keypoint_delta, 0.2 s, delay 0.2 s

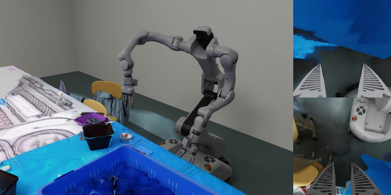R -139 754 1870, 0 100 0, 81 0 -59, 47. L 248 1066 1526, -39 87 -30, -67 -4 74, 119. Base. Camera 826, 0 34 94, 100 0 0

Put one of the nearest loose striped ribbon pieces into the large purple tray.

R500500500504500498496500503 L500500500 B520495519
